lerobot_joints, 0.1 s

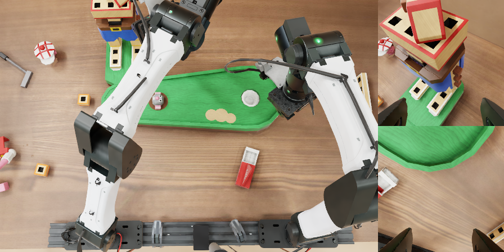R joints 11 99 91 -86 7 -25, 294 -215 178, -5 -13 -99, 59 -80 8, 51. L joints -31 126 130 -73 -52 -56, 482 124 252, 58 56 -59, 63 -77 -12, 64. Camera 32 22 907, 28 1 -96, -1 -100 -1
{"right_j1.pos": 10.9, "right_j2.pos": 99.1, "right_j3.pos": 91.1, "right_j4.pos": -86.1, "right_j5.pos": 7.3, "right_j6.pos": -25.1, "right_grip.pos": 51, "left_j1.pos": -31.0, "left_j2.pos": 126.2, "left_j3.pos": 129.9, "left_j4.pos": -73.1, "left_j5.pos": -51.5, "left_j6.pos": -55.5, "left_grip.pos": 65}

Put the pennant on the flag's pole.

{"right_j1.pos": 2.9, "right_j2.pos": 100.5, "right_j3.pos": 94.3, "right_j4.pos": -84.7, "right_j5.pos": 5.9, "right_j6.pos": -27.6, "right_grip.pos": 51, "left_j1.pos": -34.7, "left_j2.pos": 120.7, "left_j3.pos": 122.5, "left_j4.pos": -73.4, "left_j5.pos": -46.4, "left_j6.pos": -54.8, "left_grip.pos": 67}
